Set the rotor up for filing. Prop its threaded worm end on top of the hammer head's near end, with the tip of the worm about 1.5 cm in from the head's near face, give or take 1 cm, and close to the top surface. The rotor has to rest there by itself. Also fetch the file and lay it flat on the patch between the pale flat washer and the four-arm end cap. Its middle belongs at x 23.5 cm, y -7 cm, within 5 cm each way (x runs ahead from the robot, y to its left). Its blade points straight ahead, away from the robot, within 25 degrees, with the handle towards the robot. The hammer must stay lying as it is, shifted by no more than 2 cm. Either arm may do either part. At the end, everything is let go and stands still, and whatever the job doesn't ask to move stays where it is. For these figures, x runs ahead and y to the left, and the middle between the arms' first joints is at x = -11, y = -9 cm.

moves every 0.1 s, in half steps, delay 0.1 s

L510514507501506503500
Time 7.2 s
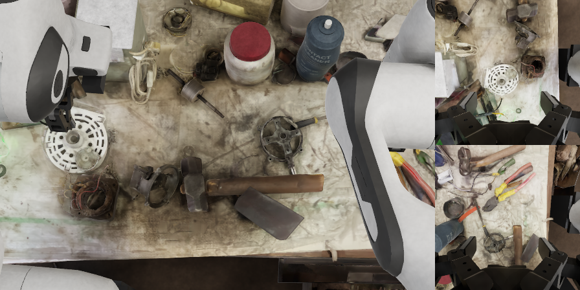C574 R563737329501600499496499400085e555652213 L440740337501600496491496400085e430652222

L522528516503510503500
L548562532508524509494
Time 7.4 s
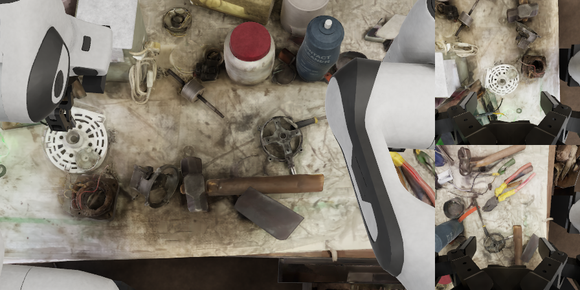C574 R563737329501600499496499400085e555652213 L441740338500600497491497400085e430652222

L569596545510536514494
L585628557512546516489
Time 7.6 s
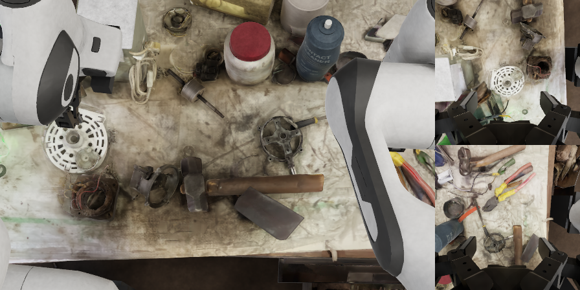C574 R563737329501600499496499400085e555652213 L445742340499600501486501401082e430652224

L591644563510552520495
L592650567513554519490
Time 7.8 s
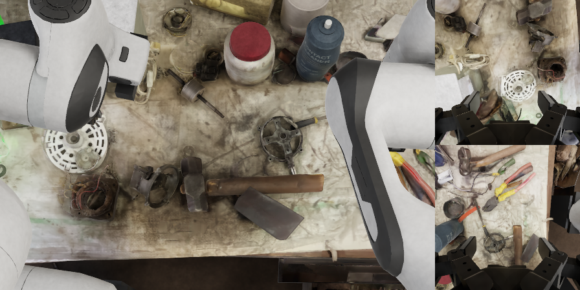C574 R563737329501600499496499400085e555652213 L452750345495600507476506403076e431649229

L593650570513556519495
L595650570514556515490
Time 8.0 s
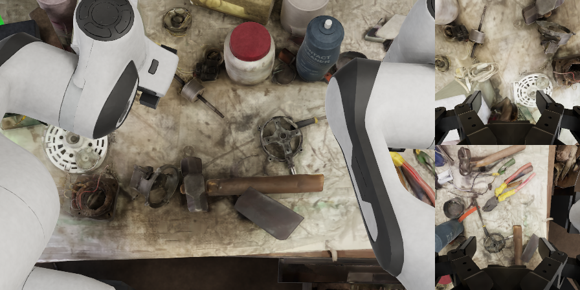C574 R563737329501600499496499400085e555652213 L459759350491599513462509408071e433647239

L596648568515552513495
L589642564512544508493
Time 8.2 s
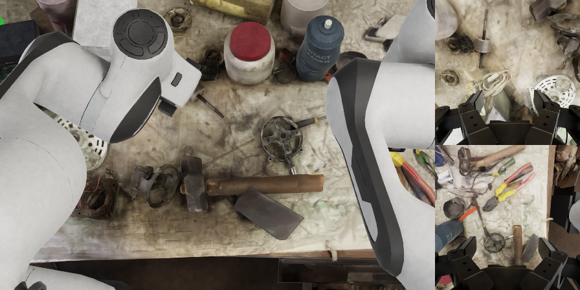C574 R563737329501600499496499400085e555652213 L466769355489597521447512416066e436645251

L582636564509534505500
L567620559504522501500
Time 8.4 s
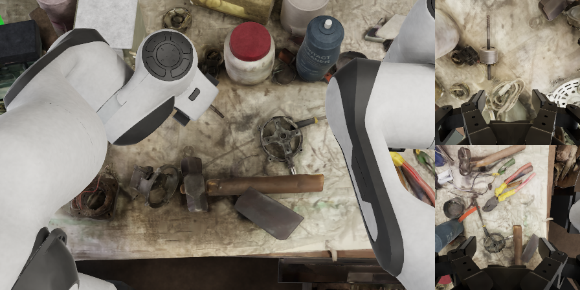C574 R563737329501600499496499400085e555652213 L474781360489595528435514426061e440646267

L556606554501514498500
L543584543497506497500
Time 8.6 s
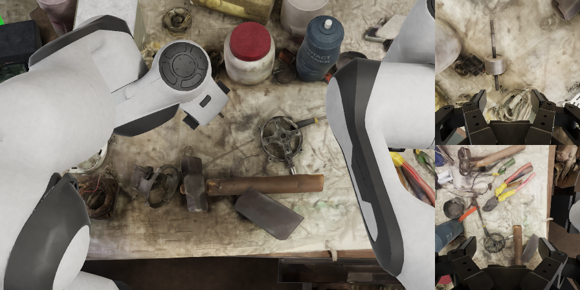C574 R563737329501600499496499400085e555652213 L477787362489595529432515428061e441647276

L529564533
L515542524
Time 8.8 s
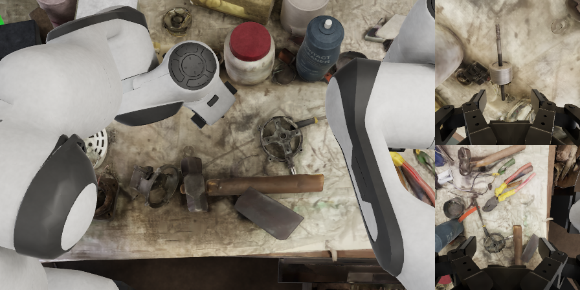C574 R563737329501600499496499400085e555652213 L481793365490595529431514429061e441650285

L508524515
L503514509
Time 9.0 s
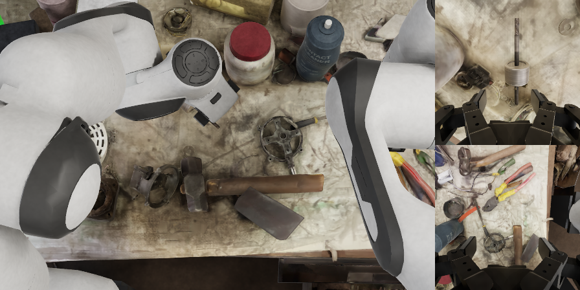C574 R563737329501600499496499400085e555652213 L482795366491596528431514429061e442651289

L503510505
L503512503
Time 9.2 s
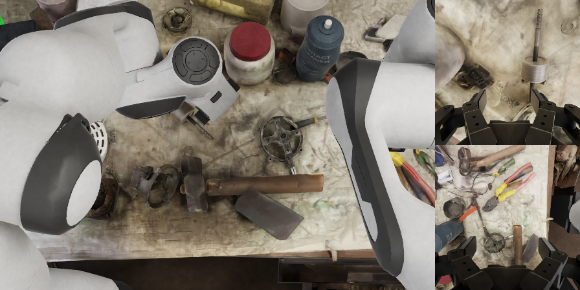C574 R563737329501600499496499400085e555652213 L482795367491596528431514429061e442652289

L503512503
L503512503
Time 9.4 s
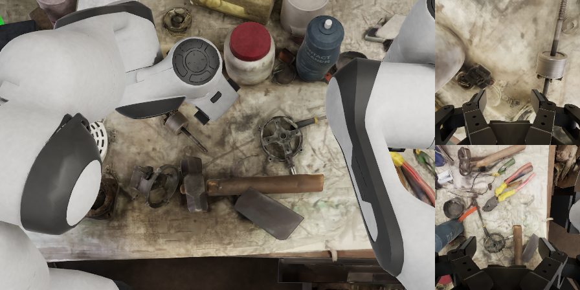C574 R563737329501600499496499400085e555652213 L482795367491595529431515429061e442652290

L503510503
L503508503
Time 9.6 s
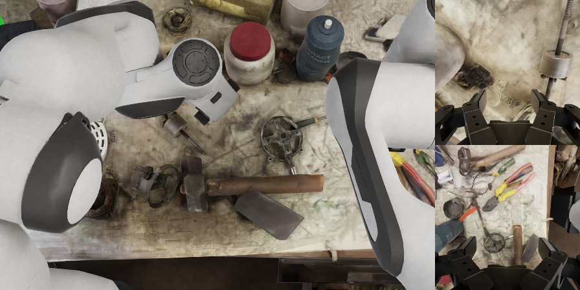C574 R563737329501600499496499400085e555652213 L482796367491595528431515429061e442652290

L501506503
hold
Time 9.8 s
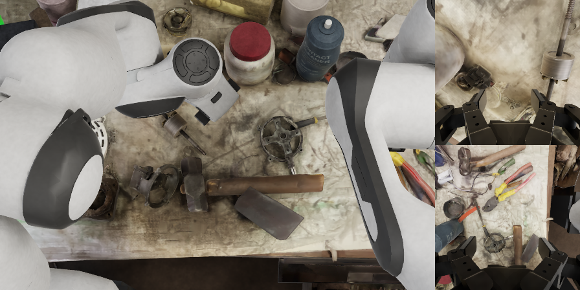C574 R563737329501600499496499400085e555652213 L482797367491596528431514429061e442652291

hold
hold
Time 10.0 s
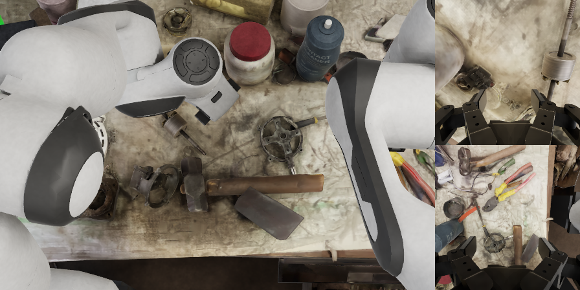C574 R563737329501600499496499400085e555652213 L482797367491596528431514429061e442653291

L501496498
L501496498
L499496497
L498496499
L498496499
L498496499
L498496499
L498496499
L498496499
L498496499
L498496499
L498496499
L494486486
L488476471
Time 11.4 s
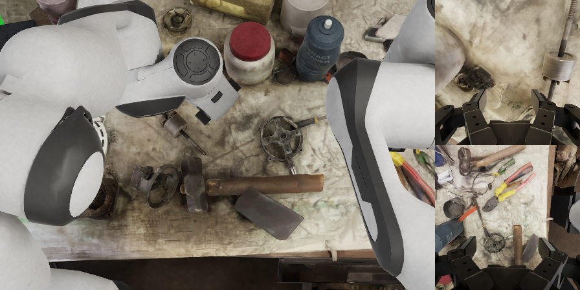C574 R563737329501600499496499400085e555652213 L482797367491596528431515429061e442653291

L475470435499504504500
L461466397494506504500
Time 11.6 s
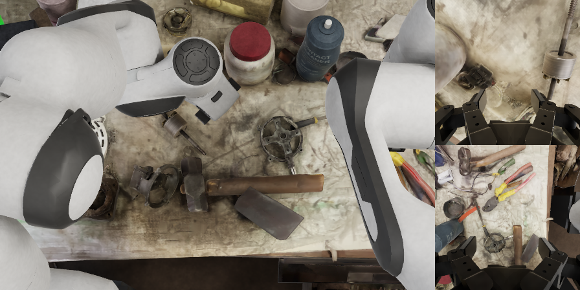C574 R563737329501600499496499400085e555652213 L482796367491595529431515429061e442652290

L456484387492510506507
L453502391493512508507
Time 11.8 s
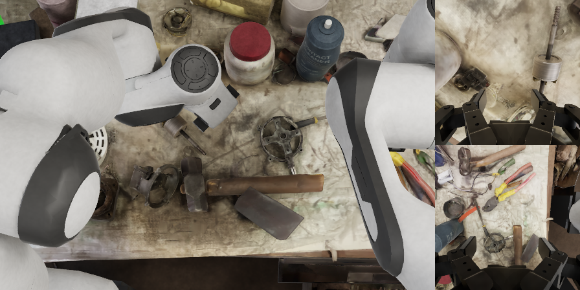C574 R563737329501600499496499400085e555652213 L481794361491596528430514430061e442650285

L463528425494508506506
L476548457495508503500
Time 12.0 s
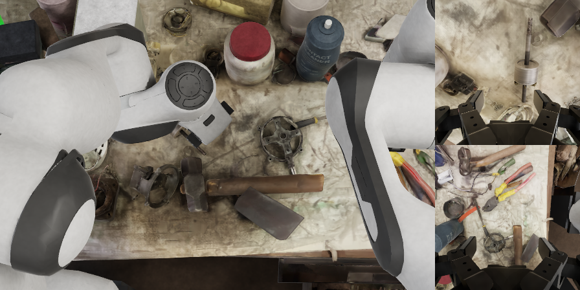C574 R563737329501600499496499400085e555652213 L477794352489596527428511431068e441648279

L490560480
L496570492
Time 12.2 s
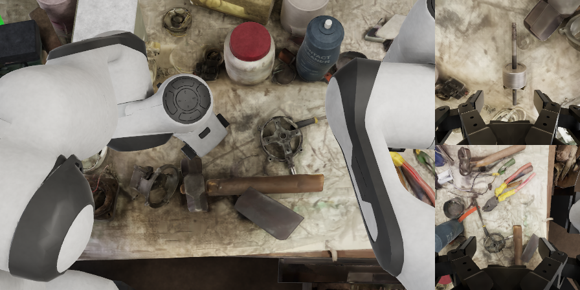C574 R563737329501600499496499400085e555652213 L476796351488595528427510433068e441648279

L499572497494500498500
L505568504494500498500
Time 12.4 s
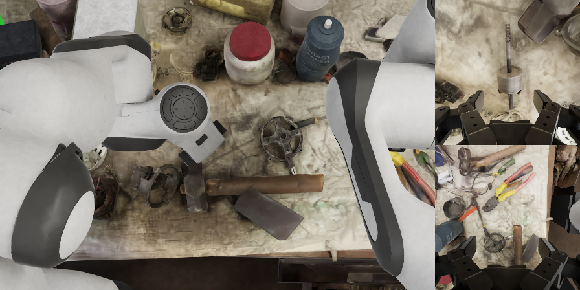C574 R563737329501600499496499400085e555652213 L475799349488595528427511433068e441649282

L509560505494500498500
L513552506494500498500
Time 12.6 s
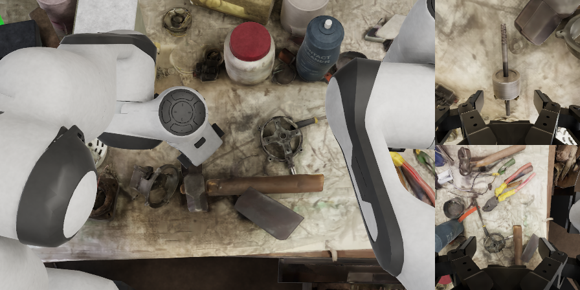C574 R563737329501600499496499400085e555652213 L474803349488595528427510433068e441651287

L511538506
L511528506
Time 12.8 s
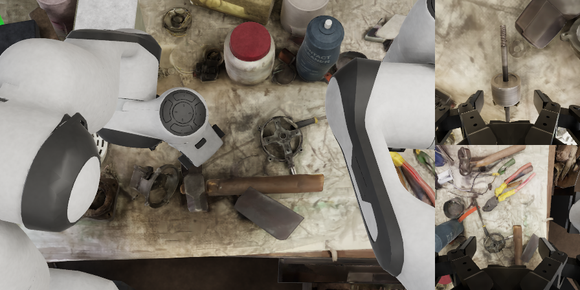C574 R563737329501600499496499400085e555652213 L475806349488596527427510432068e441652290

L507520504
L507516504
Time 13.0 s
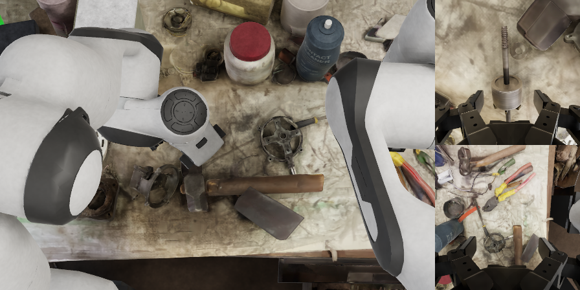C574 R563737329501600499496499400085e555652213 L475806350488596526427510432068e441653291

L506516502498502499492
L506514502498502499492
